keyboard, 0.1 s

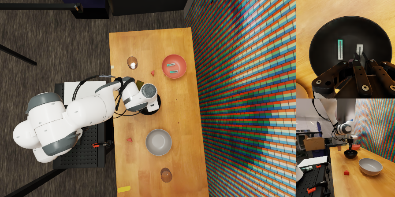R 10 1179 123, 0 100 -1, 42 1 91, 12. Camera 1246, 1 99 11, 100 -1 0

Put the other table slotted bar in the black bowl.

> f8 x12
